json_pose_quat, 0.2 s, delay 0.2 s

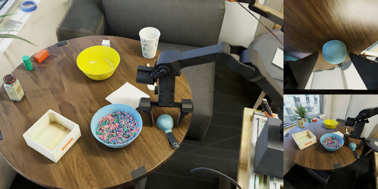R 429 83 15, -11 40 -91, -98 -22 2, 86. Camera 319 749 928, 19 -64 -75, -96 -28 0
{"arm": {"position": [0.429, 0.083, 0.015], "rotation": [0.123, -0.761, 0.613, 0.171], "gripper": 0.086}}

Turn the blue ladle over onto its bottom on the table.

{"arm": {"position": [0.429, 0.083, 0.014], "rotation": [0.122, -0.759, 0.616, 0.172], "gripper": 0.046}}
